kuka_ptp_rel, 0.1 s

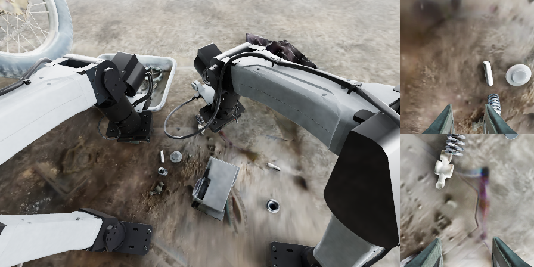R joints 37 115 93 -61 -2 -3, 322 1 90, 7 10 -99, 66 -75 -3, 42. L joints -10 86 64 -68 0 -17, 246 210 110, 0 0 -100, 12 -99 0, 28. Camera 52 -2 562, 44 10 -89, 11 -99 -5

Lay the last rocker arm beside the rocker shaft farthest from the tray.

R: PTP_REL {A1 0.89, A2 4.46, A3 6.71, A4 -3.35, A5 0.21, A6 3.59}
R: GRIP(41.6)
L: PTP_REL {A1 -0.01, A2 -0.02, A3 0.06, A4 -0.06, A5 -0.08, A6 -0.02}
L: GRIP(28.3)
